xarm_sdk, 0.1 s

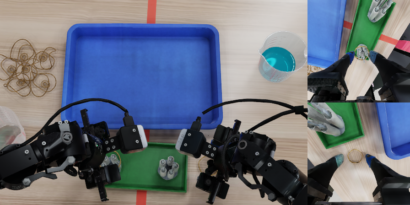R 228 -136 12, 8 27 -96, 95 -30 0, 59. L 214 54 65, 9 -26 -96, -95 -32 0, 40. Camera 53 -39 900, 32 2 -95, 7 -100 0
right.set_servo_cartesian([227.9, -136.3, 12.1, -179.8, -16.1, 72.4])
right.set_gripper_position(540)
left.set_servo_cartesian([213.7, 54.2, 65.0, -179.8, -15.7, -71.2])
left.set_gripper_position(367)

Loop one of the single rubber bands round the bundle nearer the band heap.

right.set_gripper_position(546)
left.set_servo_cartesian([209.3, 54.6, 64.9, -180.3, -15.4, -71.8])
left.set_gripper_position(334)
